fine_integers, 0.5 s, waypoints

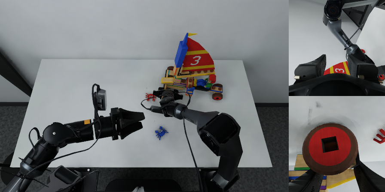R 423 -114 43, 70 -12 -70, 17 99 1, 47. L 156 26 371, 24 -95 -18, -25 12 -96, 44. Camera -4 14 884, 42 -1 -91, 1 -100 1
42323,-11447,4325,2003,23448,-759,4694,15569,2567,37051,-5517,23331,-20032,4356

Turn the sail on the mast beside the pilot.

43117,-11059,6453,2087,24313,-200,3276,15572,2567,37045,-5521,23334,-20018,4419
